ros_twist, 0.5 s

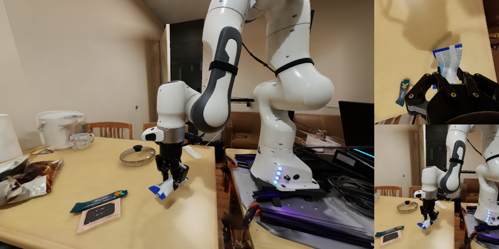R 390 142 77, 3 0 -100, -87 49 -3, 47. Camera 274 512 388, 15 -96 -23, -99 -16 1

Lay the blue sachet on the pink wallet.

twist: {linear: {x: 0.245, y: 0.100, z: -0.007}, angular: {x: 0.01, y: 0.00, z: -0.44}}
gripper: {position: 0.025}
